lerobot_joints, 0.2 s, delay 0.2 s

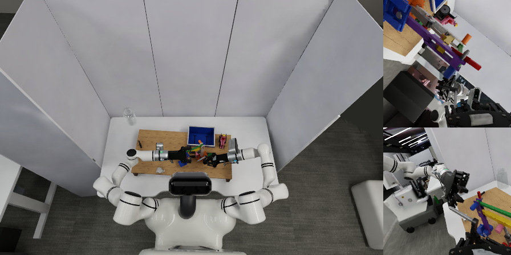R joints 18 92 -88 -75 -73 -90 117, 288 -92 300, -2 90 -43, 92 -14 -35, 10. L joints -25 -93 116 73 -142 -63 -27, 306 -20 362, 5 -100 -5, 67 0 74, 20. Camera -162 13 1510, 48 -2 -87, -1 -100 2
{"right_j1.pos": 18.4, "right_j2.pos": 91.9, "right_j3.pos": -87.8, "right_j4.pos": -74.9, "right_j5.pos": -73.2, "right_j6.pos": -90.4, "right_j7.pos": 117.3, "right_grip.pos": 17, "left_j1.pos": -25.3, "left_j2.pos": -93.5, "left_j3.pos": 115.9, "left_j4.pos": 73.1, "left_j5.pos": -141.8, "left_j6.pos": -63.5, "left_j7.pos": -26.6, "left_grip.pos": 33}

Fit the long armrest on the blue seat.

{"right_j1.pos": 11.7, "right_j2.pos": 93.9, "right_j3.pos": -89.1, "right_j4.pos": -80.1, "right_j5.pos": -74.1, "right_j6.pos": -85.7, "right_j7.pos": 130.8, "right_grip.pos": 0, "left_j1.pos": -20.0, "left_j2.pos": -87.9, "left_j3.pos": 118.7, "left_j4.pos": 86.7, "left_j5.pos": -142.8, "left_j6.pos": -51.0, "left_j7.pos": -45.7, "left_grip.pos": 36}
